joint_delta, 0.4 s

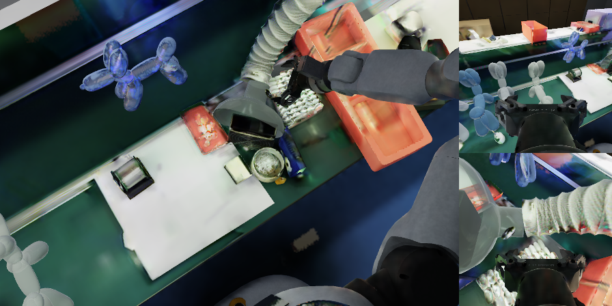R joints -142 -33 56 83 79 0 -8, 565 -412 35, 56 22 -80, 61 -76 22, 98. L joints 143 -52 -113 -121 -53 35 51, 303 463 297, 75 -30 -59, -38 -93 0, 102. Camera 108 46 1233, 28 -18 -94, -55 -84 0

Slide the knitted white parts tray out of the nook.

R503506497496496500494501
